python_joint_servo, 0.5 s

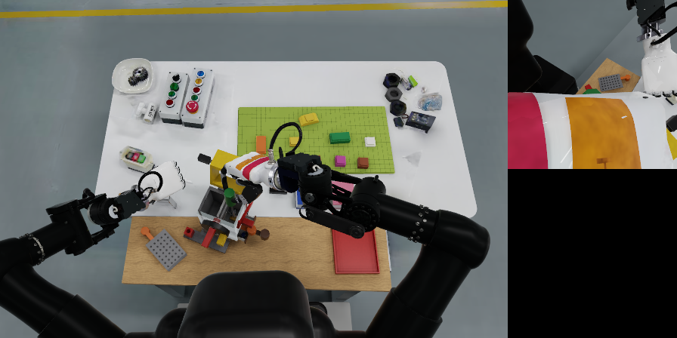R joints 115 -34 0 99 -24 20 -26, 336 44 357, -45 63 -63, 81 59 0, 22, tips -71 113 181, -80 165 200, -69 120 145, -87 120 134, -108 124 127. L joints -107 53 44 -103 116 3 1, 416 245 158, 2 22 -97, 71 -69 -14, 33, tips -1 139 171, 4 196 183, 17 144 132, 32 153 122, 53 161 116. Camera 19 -29 1207, 41 2 -91, 2 -100 -2
right.servo_j([2.002, -0.599, -0.002, 1.729, -0.427, 0.345, -0.461])
right.gripper.move(0.022)
right.move_thumb(-0.071, 0.113, 0.181)
right.move_index(-0.080, 0.165, 0.200)
right.move_middle(-0.069, 0.120, 0.145)
right.move_ring(-0.087, 0.120, 0.134)
right.move_little(-0.108, 0.124, 0.127)
left.servo_j([-1.866, 0.926, 0.763, -1.800, 2.030, 0.047, 0.015])
left.gripper.move(0.033)
left.move_thumb(-0.001, 0.139, 0.171)
left.move_index(0.004, 0.196, 0.183)
left.move_middle(0.017, 0.144, 0.132)
left.move_ring(0.032, 0.153, 0.122)
left.move_little(0.053, 0.161, 0.116)

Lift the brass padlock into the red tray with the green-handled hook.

right.servo_j([2.006, -0.582, -0.008, 1.740, -0.424, 0.317, -0.464])
right.gripper.move(0.005)
left.servo_j([-1.762, 0.912, 0.738, -1.756, 2.032, 0.018, 0.095])
left.gripper.move(0.038)
left.move_thumb(-0.001, 0.140, 0.171)
left.move_index(0.004, 0.195, 0.183)
